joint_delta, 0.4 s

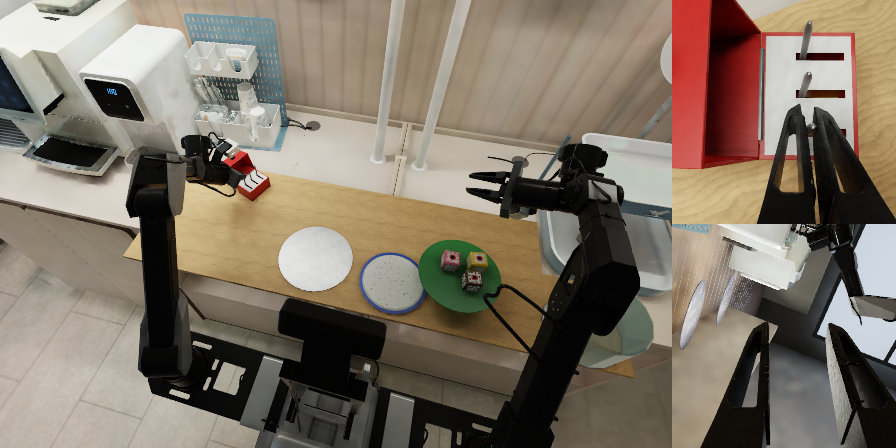R joints -2 134 -128 51 67 106, 468 -194 344, 25 92 -30, -93 15 -34, 26. L joints 18 145 -95 5 -28 30, 544 423 120, 66 -27 -70, -38 -92 -1, 3. Camera -95 -41 904, 56 15 -82, 26 -97 0

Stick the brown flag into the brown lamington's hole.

R500500500500500500499 L514428535474458475497
